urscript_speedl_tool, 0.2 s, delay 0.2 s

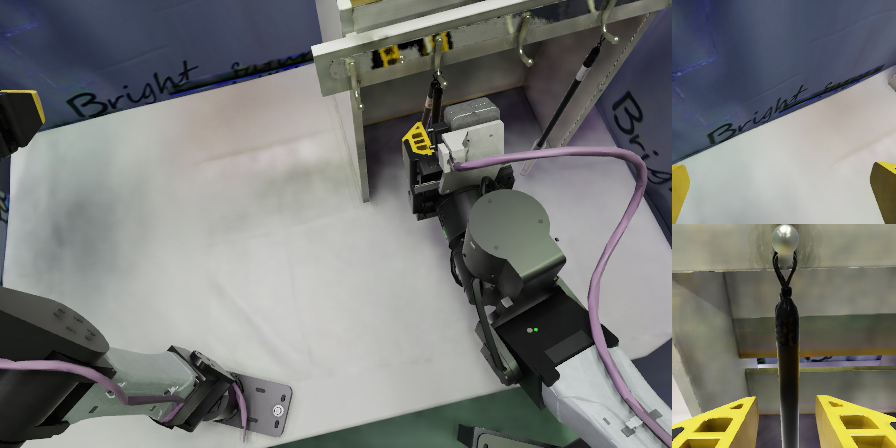R 61 452 267, -21 12 97, 98 -2 22, 30. L -441 421 326, 22 56 80, 97 -3 -25, 94. Camera 713, -10 94 34, 99 10 0

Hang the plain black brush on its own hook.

speedl(in_tool([0.000, 0.000, 0.000, 0.00, 0.00, 0.00]), a=5) # right
rq_move(175) # right
speedl(in_tool([0.000, 0.000, 0.000, 0.00, 0.00, 0.00]), a=5) # left
rq_move(0) # left
